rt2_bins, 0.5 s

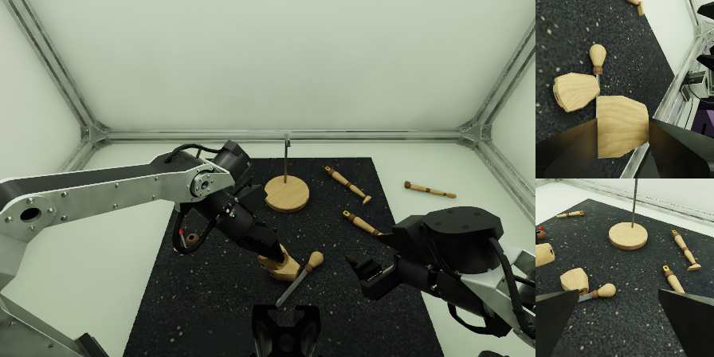R 204 -149 162, 65 42 -63, 53 -85 -2, 76. L 208 18 128, -18 -62 -76, -55 -58 60, 41. Camera -44 9 591, 70 4 -71, 3 -100 -3

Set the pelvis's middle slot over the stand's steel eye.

0 133 151 129 141 85 160 36 145 89 146 76 152 122 169
